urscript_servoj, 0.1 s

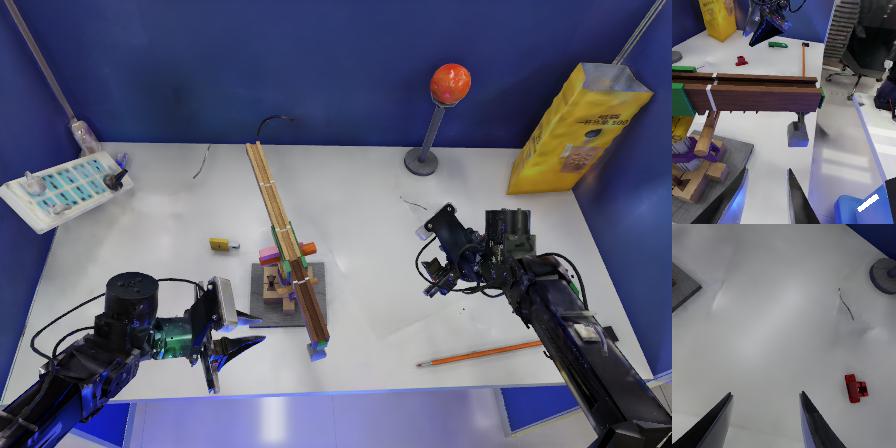R joints 1 81 60 -32 -19 -37, 378 -251 148, 54 32 -78, 63 -76 13, 44. L joints -23 66 36 -3 50 24, 239 61 184, 20 -91 -36, -97 -24 7, 23. Camera -2 9 853, 54 -10 -84, -6 -99 8
servoj([0.0146, 1.4183, 1.0517, -0.5605, -0.3289, -0.6462]) # right
rq_move(128) # right
servoj([-0.4049, 1.1466, 0.6334, -0.0481, 0.8647, 0.4200]) # left
rq_move(188) # left

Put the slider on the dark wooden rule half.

servoj([-0.0988, 1.6294, 1.2343, -0.6678, -0.3884, -0.8058]) # right
rq_move(125) # right
servoj([-0.4240, 1.0873, 0.5896, 0.0009, 0.8167, 0.4292]) # left
rq_move(185) # left
